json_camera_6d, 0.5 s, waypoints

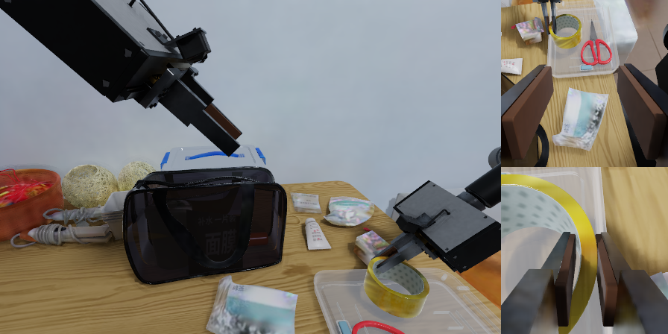R 243 175 438, -69 68 27, 1 -36 93, 10. L -24 -33 249, 70 66 27, -1 39 -92, 36. Base. Camera 389, 1 -92 -39
{"right": {"position": [0.243, 0.175, 0.438], "rotation": [-0.728, -0.641, -0.244, 0.008, -0.364, 0.931], "gripper": 0.010}, "left": {"position": [-0.024, -0.033, 0.249], "rotation": [0.712, -0.644, -0.279, -0.007, 0.390, -0.921], "gripper": 0.036}, "base": [0.000, 0.000, 0.000]}

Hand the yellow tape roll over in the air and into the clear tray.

{"right": {"position": [0.243, 0.180, 0.440], "rotation": [-0.728, -0.640, -0.246, 0.007, -0.366, 0.931], "gripper": 0.000}, "left": {"position": [-0.024, -0.033, 0.249], "rotation": [0.712, -0.645, -0.278, -0.007, 0.390, -0.921], "gripper": 0.036}, "base": [0.000, 0.000, 0.000]}
